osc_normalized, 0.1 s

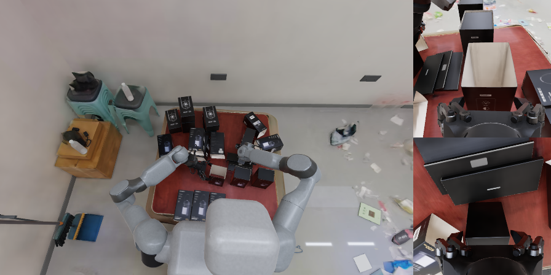R 640 -224 77, 51 -16 -84, 32 95 1, 89. L 422 -4 116, -13 -74 -67, -98 17 -1, 88. Camera 10 46 1368, 48 0 -88, 5 -100 2

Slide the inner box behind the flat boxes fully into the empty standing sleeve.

[0.001, -0.002, -0.005, 0.000, 0.000, 0.000, -0.91, 0.000, 0.000, 0.000, 0.000, 0.000, 0.000, -0.89]
